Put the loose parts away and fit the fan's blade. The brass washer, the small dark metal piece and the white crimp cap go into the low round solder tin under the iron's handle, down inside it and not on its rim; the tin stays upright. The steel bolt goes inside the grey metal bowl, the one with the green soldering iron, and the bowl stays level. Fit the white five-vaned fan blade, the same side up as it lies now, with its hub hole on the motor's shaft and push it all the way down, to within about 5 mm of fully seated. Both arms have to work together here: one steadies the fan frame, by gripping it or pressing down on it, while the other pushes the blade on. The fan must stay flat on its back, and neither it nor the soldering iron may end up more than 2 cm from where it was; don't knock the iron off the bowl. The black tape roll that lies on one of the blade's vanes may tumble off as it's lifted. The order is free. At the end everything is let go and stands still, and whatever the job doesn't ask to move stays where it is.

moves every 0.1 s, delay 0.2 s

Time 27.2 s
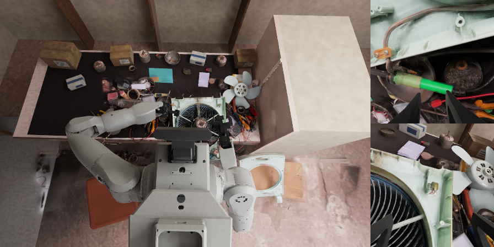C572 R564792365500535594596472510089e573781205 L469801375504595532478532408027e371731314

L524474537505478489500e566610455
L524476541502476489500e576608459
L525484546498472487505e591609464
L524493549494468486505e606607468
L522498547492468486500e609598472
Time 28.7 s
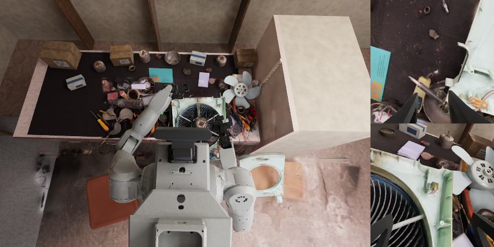C572 R564792365500535594596472510089e573781205 L487791406509594534530530410034e423776304

L538551531478478490500e616492514
L537557523477482493500e603487516
L535556516478486495500e588484516
L532550510482490496500e572484513
L529541504487494497500e555487509
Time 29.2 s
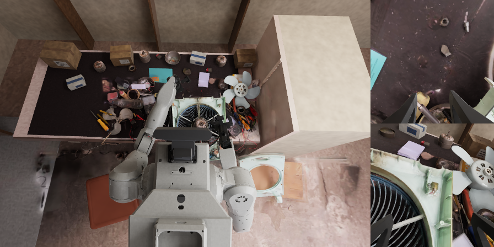C572 R564792365500535594596472510089e573781205 L491800417510597523551515415035e449778307

L524530500491498498500e538491504
L517516499496500499500
L507506501
L500505503
L500506503499499500500
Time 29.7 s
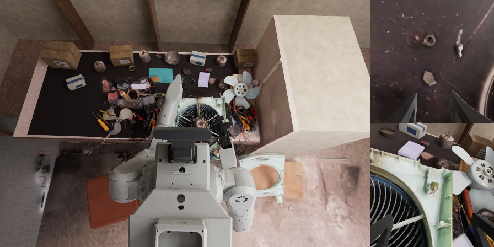C572 R564792365500535594596472510089e573781205 L500815418511599508556500417035e468774309

L503507501
L502505502
L503501502e508498500
L503499501e508498500
L504498500
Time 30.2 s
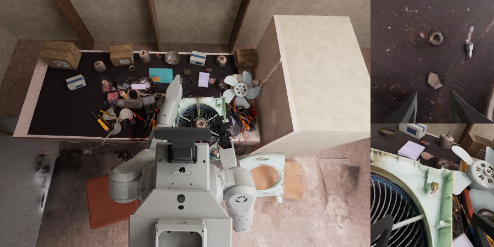C572 R564792365500535594596472510089e573781205 L498818419511599507558500418035e468774310

L504499500
L503499500
L503499500
L502499501
hold
